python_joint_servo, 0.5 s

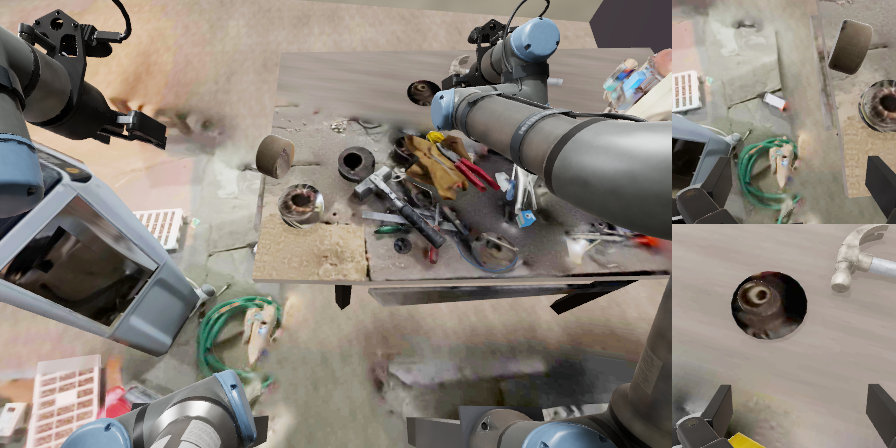R joints -82 -128 -85 -22 91 -1, 835 -336 141, 57 9 -82, 16 -99 0, 88. L joints -66 -67 -113 -68 79 27, 453 323 358, 40 -3 -91, -11 -99 -1, 88. Camera 74 -7 778, 48 1 -88, 1 -100 -1
right.servo_j([-1.423, -2.228, -1.478, -0.393, 1.583, -0.023])
right.gripper.move(0.088)
left.servo_j([-1.160, -1.175, -1.974, -1.190, 1.381, 0.467])
left.gripper.move(0.088)

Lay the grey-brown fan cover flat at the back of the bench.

right.servo_j([-1.553, -1.944, -1.803, -0.365, 1.675, -0.127])
right.gripper.move(0.087)
left.servo_j([-1.403, -1.528, -1.907, -0.976, 1.464, 0.368])
